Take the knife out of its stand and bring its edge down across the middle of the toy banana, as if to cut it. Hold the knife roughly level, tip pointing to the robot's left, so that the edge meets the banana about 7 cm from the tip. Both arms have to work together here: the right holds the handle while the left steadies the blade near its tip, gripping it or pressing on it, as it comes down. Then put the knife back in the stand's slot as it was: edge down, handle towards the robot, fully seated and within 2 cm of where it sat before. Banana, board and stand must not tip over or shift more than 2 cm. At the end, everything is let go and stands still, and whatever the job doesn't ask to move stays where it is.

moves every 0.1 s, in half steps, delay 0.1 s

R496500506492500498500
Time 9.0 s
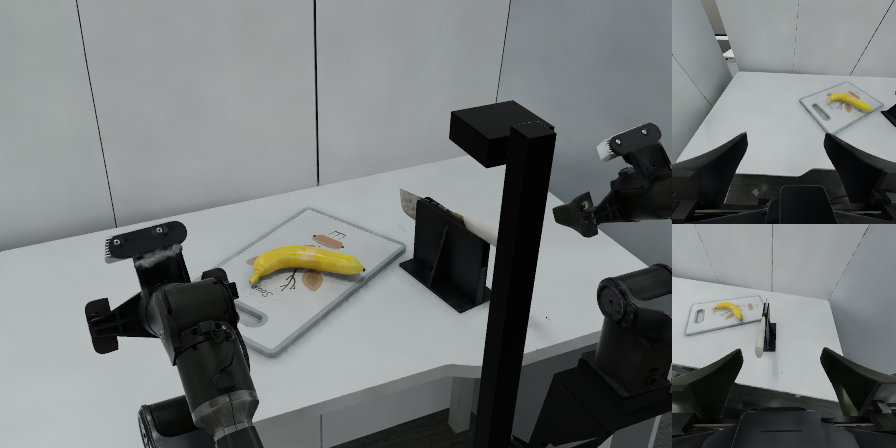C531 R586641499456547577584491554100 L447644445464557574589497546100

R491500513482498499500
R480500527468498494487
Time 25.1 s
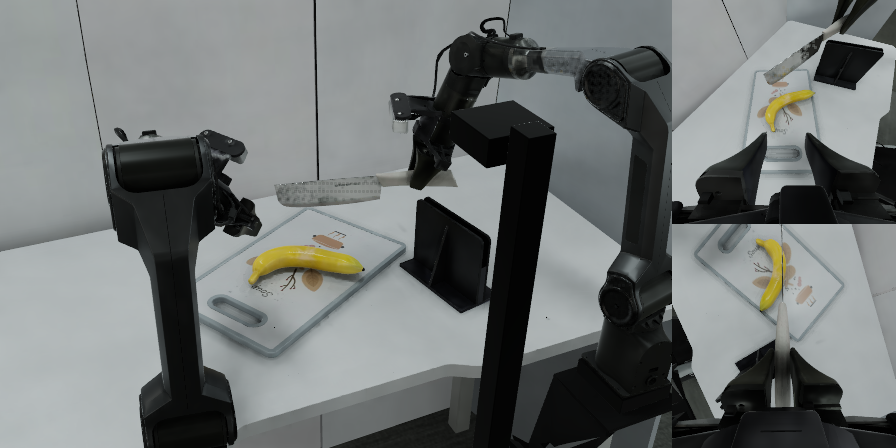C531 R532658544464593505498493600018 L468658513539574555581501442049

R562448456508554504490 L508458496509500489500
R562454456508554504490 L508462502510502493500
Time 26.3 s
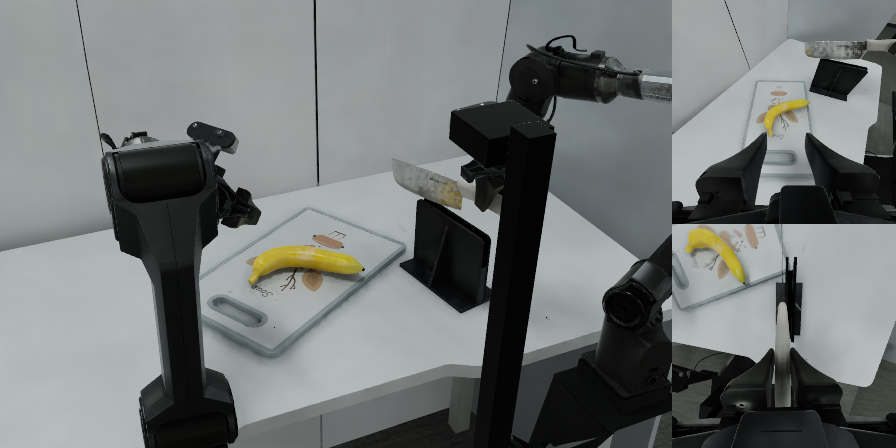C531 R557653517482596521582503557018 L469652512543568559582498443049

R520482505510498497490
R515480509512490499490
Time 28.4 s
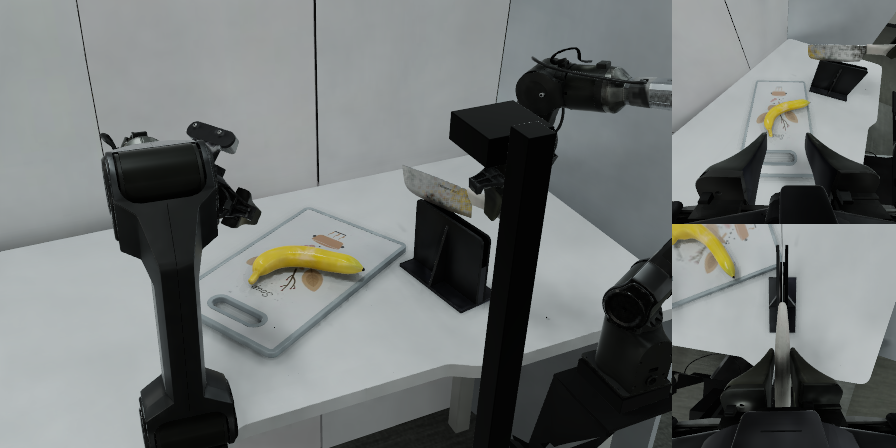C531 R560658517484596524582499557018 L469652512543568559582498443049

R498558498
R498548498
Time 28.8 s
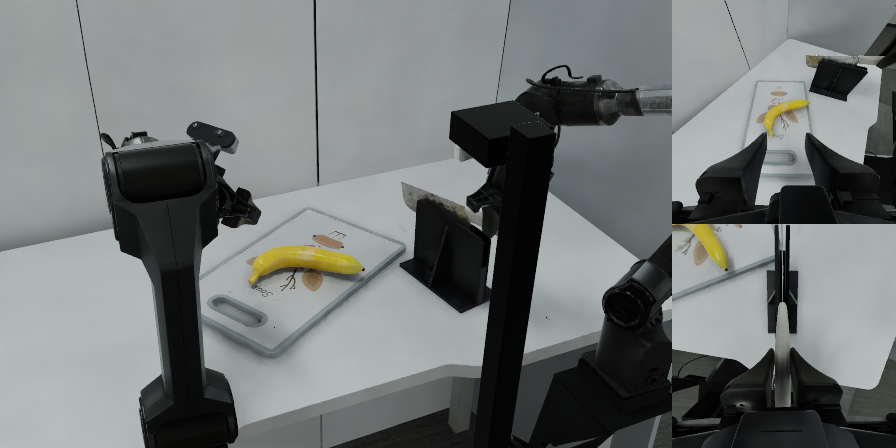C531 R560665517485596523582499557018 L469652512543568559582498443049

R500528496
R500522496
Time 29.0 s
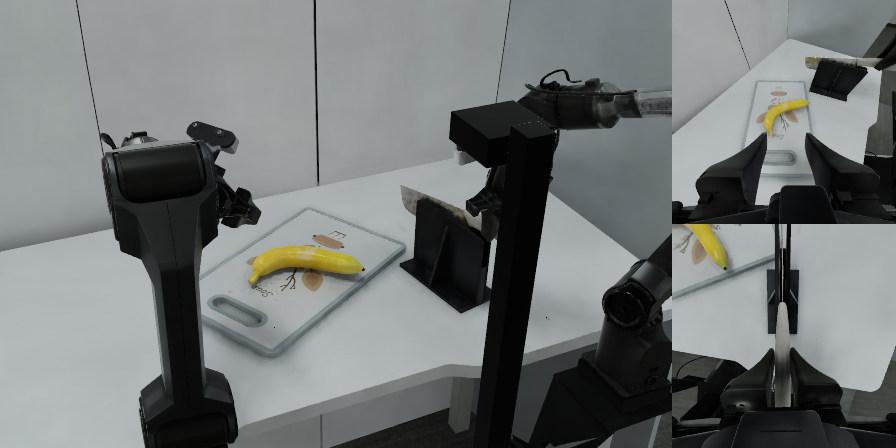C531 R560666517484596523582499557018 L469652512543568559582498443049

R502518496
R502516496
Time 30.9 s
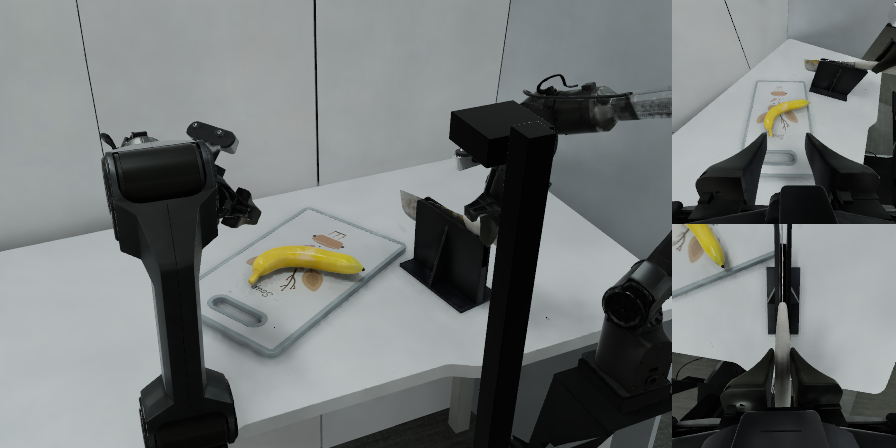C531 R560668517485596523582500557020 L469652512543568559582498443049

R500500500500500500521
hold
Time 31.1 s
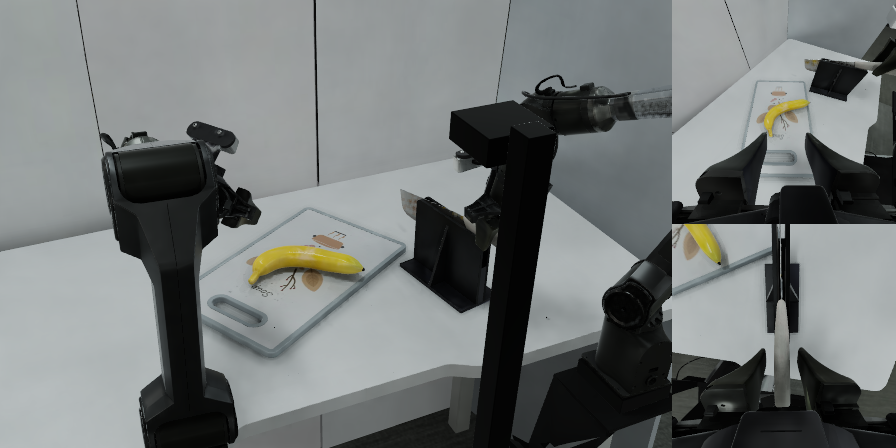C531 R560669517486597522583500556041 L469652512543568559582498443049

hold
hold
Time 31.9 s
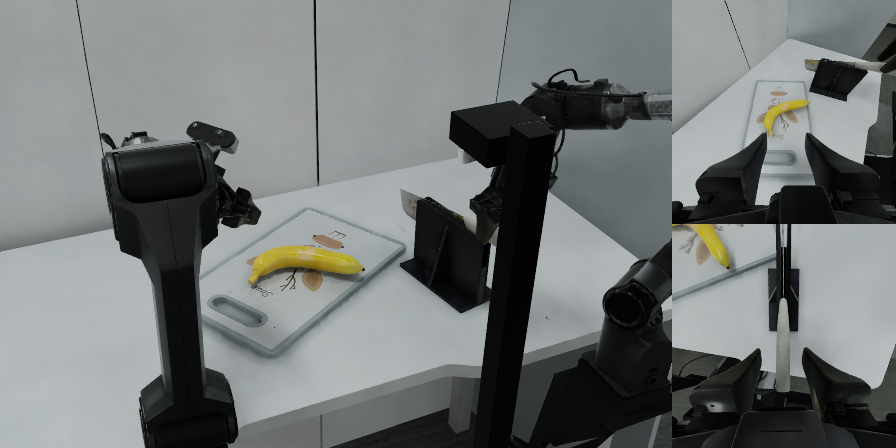C531 R561662515483595525582500557053 L469652512543568559582498443049

R510422491515502509505
R506452498508502506500
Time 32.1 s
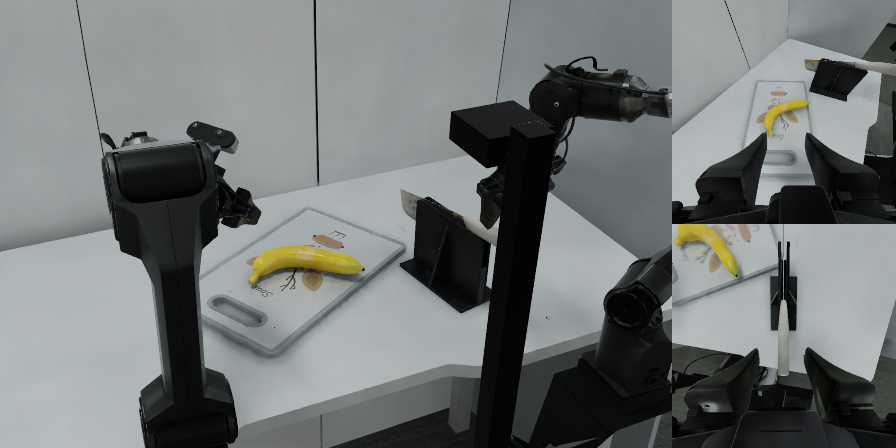C531 R562655513481594528582500557057 L469652512543568559582498443049

R504472502506502504500
R500482504
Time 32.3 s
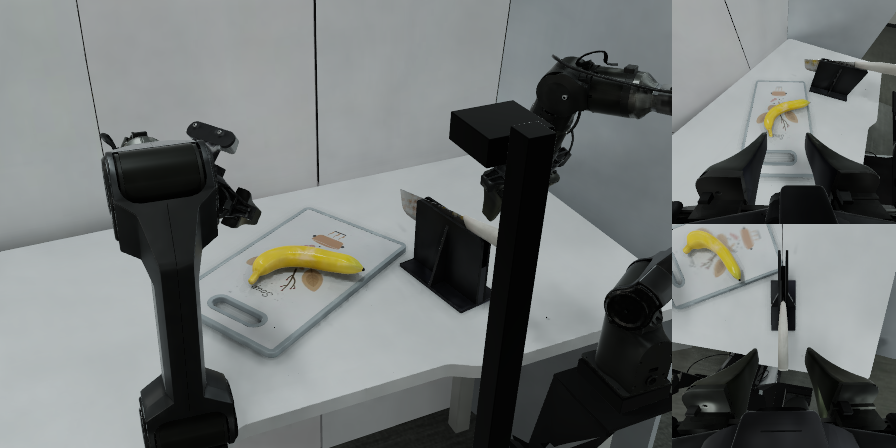C531 R563652513480593530583500556059 L469652512543568559582498443049

R500484504
R500486504
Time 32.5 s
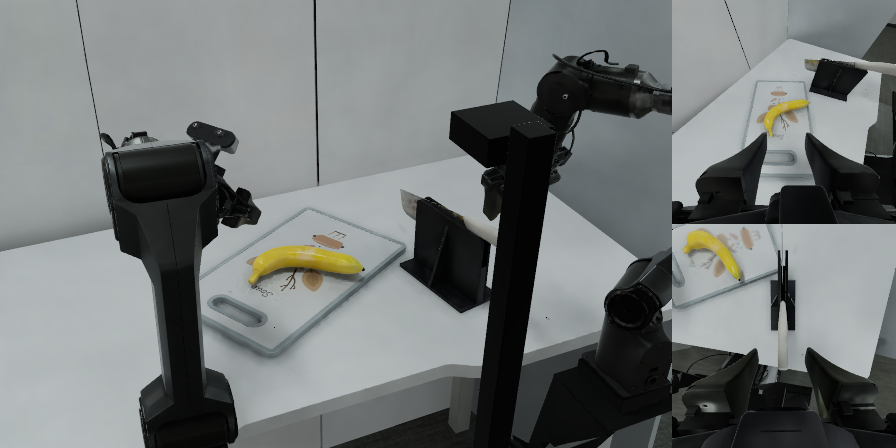C531 R563652513480593530583499556059 L469652512543568559582498443049

R498486504
R498488504
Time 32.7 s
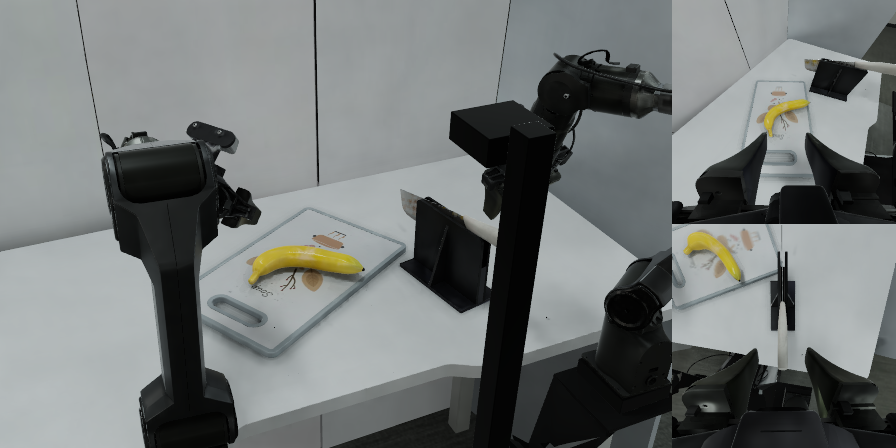C531 R563651513480593531583499556059 L469652512543568559582498443049

R500492502
hold
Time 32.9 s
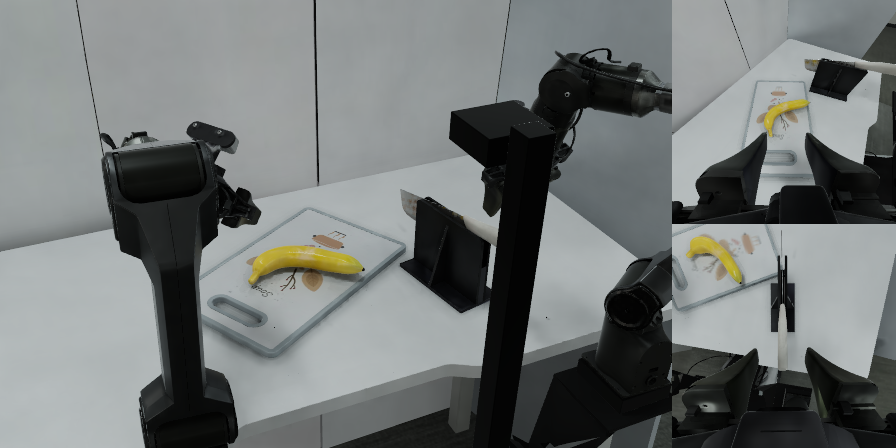C531 R563651513479593532583499556059 L469652512543568559582498443049

hold
hold
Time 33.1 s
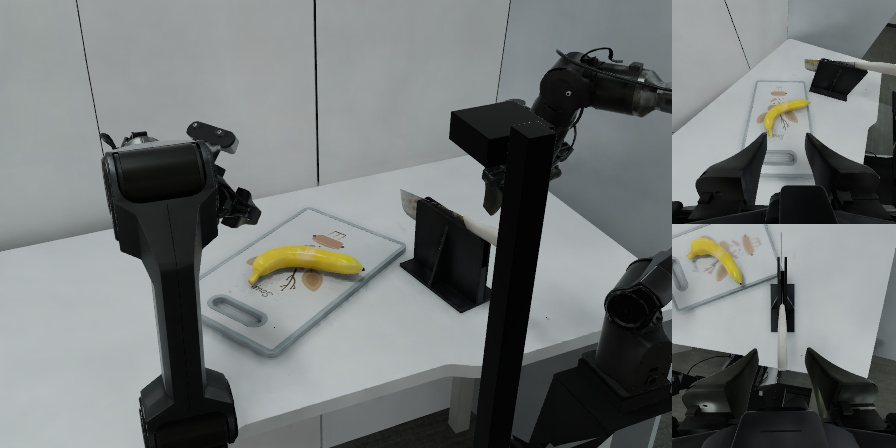C531 R563650513479592532583499556059 L469652512543568559582498443049

hold
hold
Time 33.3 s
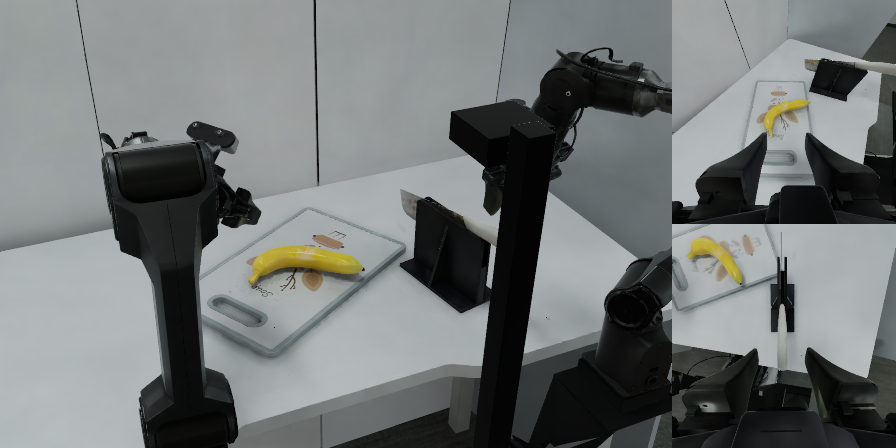C531 R563650513479592532583499556059 L469652512543568559582498443049

hold
hold
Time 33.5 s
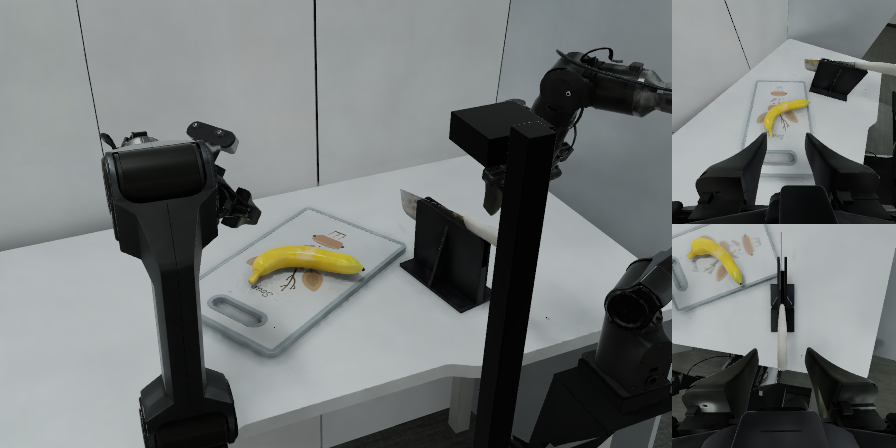C531 R563650513479592532583499556059 L469652512543568559582498443049

hold
hold
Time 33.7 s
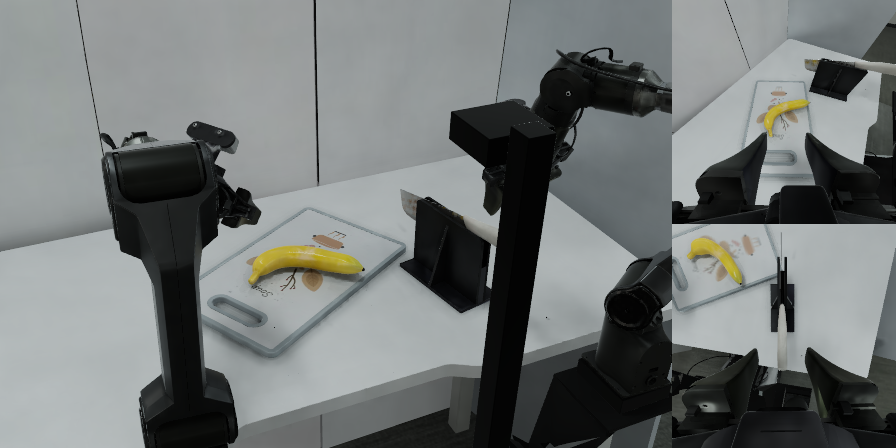C531 R563650513479592532583499556059 L469652512543568559582498443049

hold
hold
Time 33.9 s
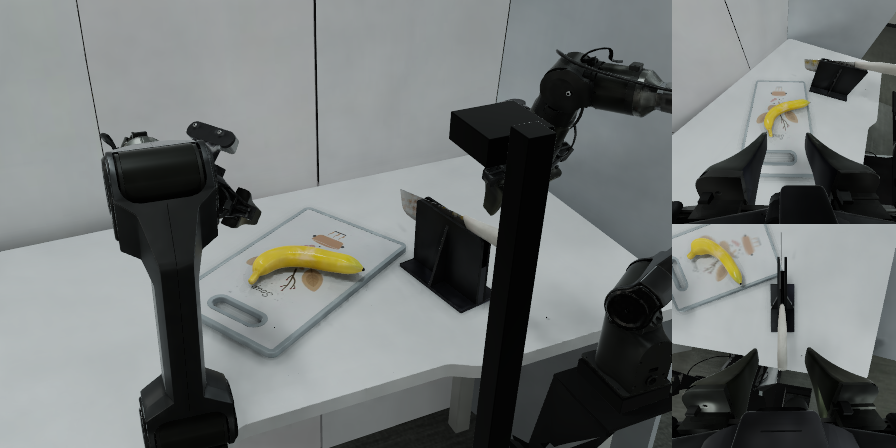C531 R563650513479592532583499556059 L469652512543568559582498443049

hold
hold
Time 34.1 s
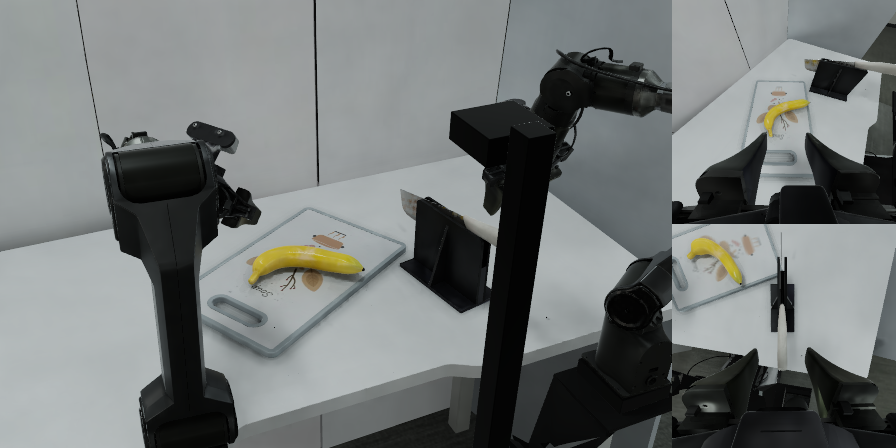C531 R563650513479592532583499556059 L469652512543568559582498443049

done
